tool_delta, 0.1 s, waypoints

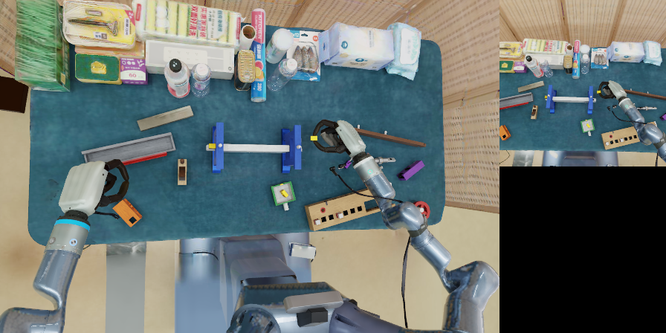R 355 808 118, -92 39 -2, -4 -3 100, 13, tips -15 99 110, -35 112 138, -40 78 98, -55 78 85, -68 79 71. L -139 708 -6, 68 73 6, -13 4 99, 0, tips -9 101 104, 11 106 141, 17 79 86, 33 80 75, 51 81 70. Camera 948, 20 98 4, 98 -20 0

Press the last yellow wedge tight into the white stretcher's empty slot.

R529481509497537502487i500500500 L500500499500499500500t500500500i500500500
